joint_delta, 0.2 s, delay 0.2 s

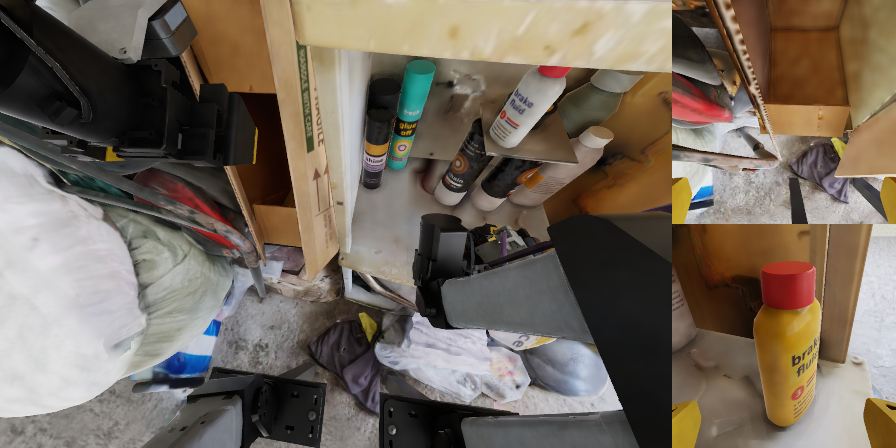R joints 7 104 21 43 78 41, 274 -278 65, 29 -95 -14, -96 -29 -3, 79. L joints 12 76 97 -84 6 10, 271 189 302, 47 -1 -89, 0 -100 1, 93. Camera 108 12 454, 48 10 -87, 11 -99 -6

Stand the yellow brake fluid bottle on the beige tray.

R407598476757398291501
